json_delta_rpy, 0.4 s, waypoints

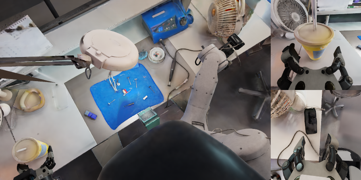R 309 -590 68, 3 -64 -77, -100 -6 0, 70. L 385 380 94, 100 -1 -9, -1 -100 -1, 120. Camera 189 -2 935, 24 -15 -96, -53 -85 0

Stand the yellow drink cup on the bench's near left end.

{"right": {"position": {"x": 0.4, "y": 0.4, "z": -0.1}}, "left": {"position": {"x": -62.1, "y": 1.8, "z": 15.1}, "rotation": {"roll": -0.2, "pitch": 0.1, "yaw": 0.5}, "grip": 1.00}}
